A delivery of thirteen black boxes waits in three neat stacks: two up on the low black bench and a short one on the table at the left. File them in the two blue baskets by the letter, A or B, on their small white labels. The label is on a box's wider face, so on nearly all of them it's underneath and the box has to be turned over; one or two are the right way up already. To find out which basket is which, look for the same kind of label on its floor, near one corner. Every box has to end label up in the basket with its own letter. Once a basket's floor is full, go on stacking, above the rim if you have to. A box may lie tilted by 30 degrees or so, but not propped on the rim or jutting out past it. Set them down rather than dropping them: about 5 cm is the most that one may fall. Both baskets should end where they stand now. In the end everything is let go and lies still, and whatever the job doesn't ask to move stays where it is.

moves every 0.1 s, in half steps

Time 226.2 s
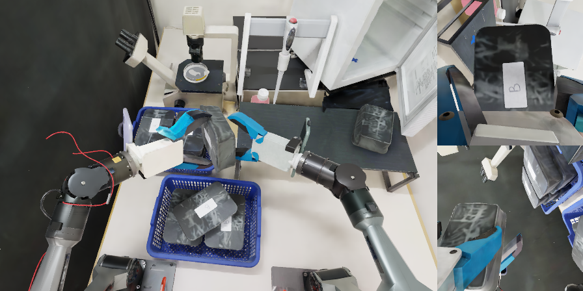C558 R503641346420520556497592462086 L490638342570529565503407538127

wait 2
L510500504499502496500
L520498508500506492500
L531498511498506490500
L543506514500506492500
L540510514499504496500
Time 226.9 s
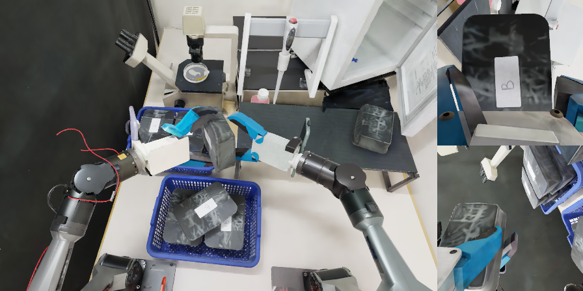C558 R503641346420521556497592462086 L495637343574524563498407538127

L534510514
L520510508
L509508506
L501508504
L500506503
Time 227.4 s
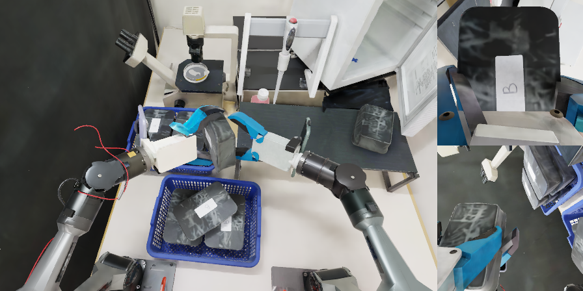C558 R503641347420521557497593462086 L498638345574524563497408539127

L500506503
L500506503
L500506503
L501504501
hold
L500500500500500500475
